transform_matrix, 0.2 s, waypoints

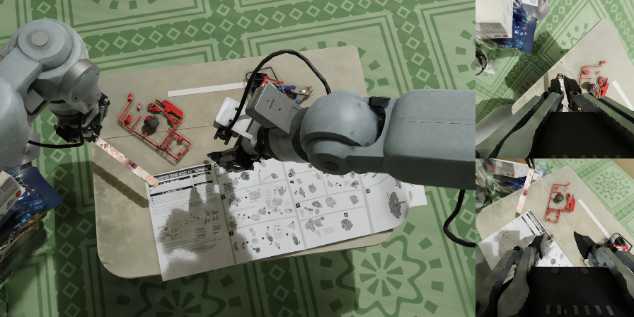R 467 40 76, 29 52 -80, 87 -49 0, 51. L 499 247 57, 3 3 -100, 75 -66 0, 9. Camera 131 33 996, 31 -2 -95, -8 -100 0
right matrix: 0.395 0.871 0.291 0.467 0.700 -0.491 0.518 0.040 0.595 -0.001 -0.804 0.076; gripper: 0.051
left matrix: 0.656 0.754 0.026 0.499 0.753 -0.657 0.034 0.247 0.043 -0.003 -0.999 0.057; gripper: 0.009

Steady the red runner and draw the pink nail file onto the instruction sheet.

right matrix: 0.319 0.918 0.235 0.471 0.753 -0.397 0.526 0.002 0.576 0.009 -0.818 0.085; gripper: 0.052
left matrix: 0.666 0.746 0.028 0.481 0.744 -0.666 0.040 0.231 0.049 -0.005 -0.999 0.055; gripper: 0.000
